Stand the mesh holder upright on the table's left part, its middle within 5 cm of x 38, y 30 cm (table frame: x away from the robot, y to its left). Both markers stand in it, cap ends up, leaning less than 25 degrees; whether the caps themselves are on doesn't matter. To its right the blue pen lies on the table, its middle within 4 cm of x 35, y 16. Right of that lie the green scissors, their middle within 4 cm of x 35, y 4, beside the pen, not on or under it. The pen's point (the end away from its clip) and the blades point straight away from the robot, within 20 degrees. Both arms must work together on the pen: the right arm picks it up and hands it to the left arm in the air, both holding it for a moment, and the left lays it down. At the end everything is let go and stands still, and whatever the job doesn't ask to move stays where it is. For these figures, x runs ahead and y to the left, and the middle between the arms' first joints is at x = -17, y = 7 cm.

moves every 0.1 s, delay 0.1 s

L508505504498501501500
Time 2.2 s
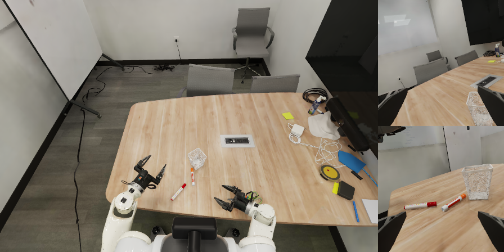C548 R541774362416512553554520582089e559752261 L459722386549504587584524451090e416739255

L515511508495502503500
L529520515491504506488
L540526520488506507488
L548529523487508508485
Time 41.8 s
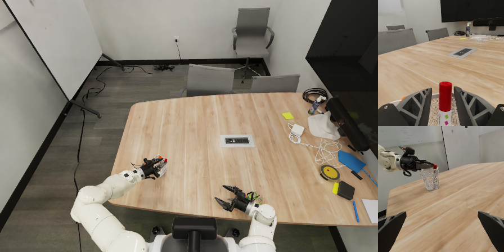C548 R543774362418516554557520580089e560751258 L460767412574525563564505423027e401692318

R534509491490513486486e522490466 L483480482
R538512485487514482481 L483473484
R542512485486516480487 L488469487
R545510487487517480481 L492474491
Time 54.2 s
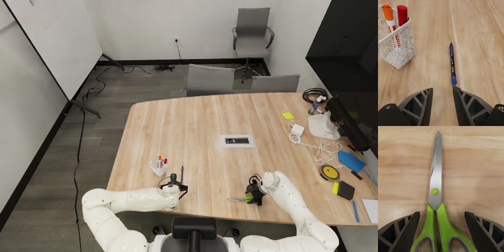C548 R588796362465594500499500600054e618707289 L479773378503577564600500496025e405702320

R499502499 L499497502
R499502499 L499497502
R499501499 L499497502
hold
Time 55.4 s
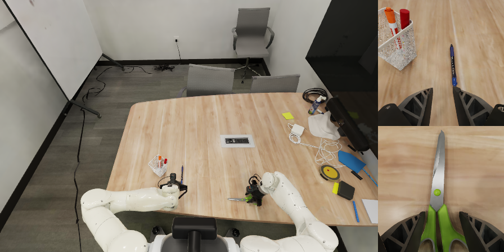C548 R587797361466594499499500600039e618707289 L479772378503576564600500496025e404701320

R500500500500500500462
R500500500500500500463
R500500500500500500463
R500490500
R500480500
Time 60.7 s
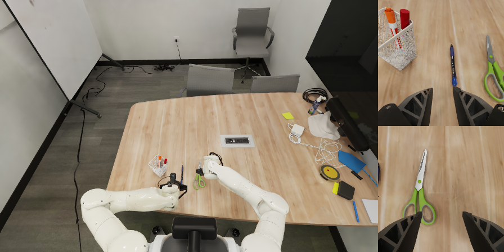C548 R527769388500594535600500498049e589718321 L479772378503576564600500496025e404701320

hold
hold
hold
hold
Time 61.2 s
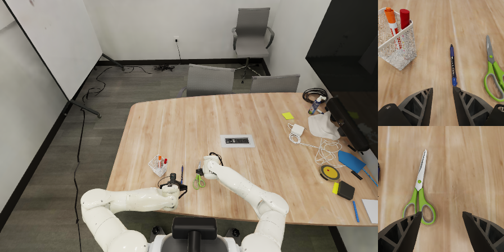C548 R527769388500594535600500498049e589718321 L479772378503576564600500496025e404701320

done
